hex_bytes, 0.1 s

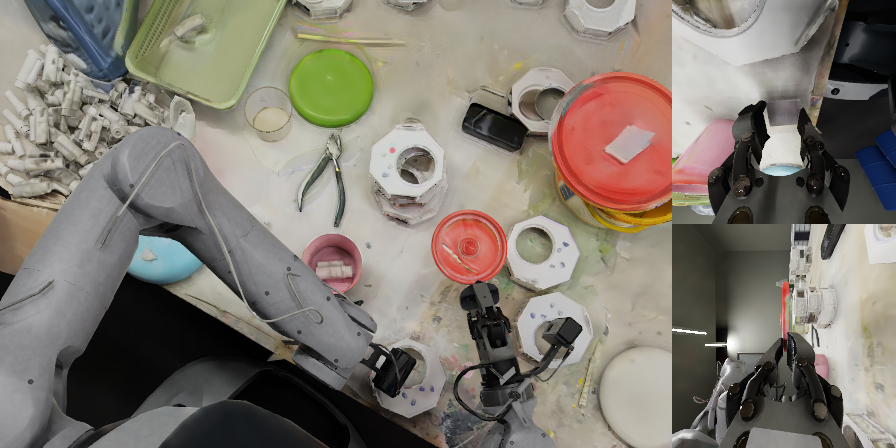R 216 1033 100, -21 0 98, 0 100 0, 5. L -4 1138 13, -1 100 0, -53 0 -84, 40. Camera 1167, 0 98 19, 100 0 0

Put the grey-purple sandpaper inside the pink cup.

800800800800800800FFF7E87D57057FC7FE722B52
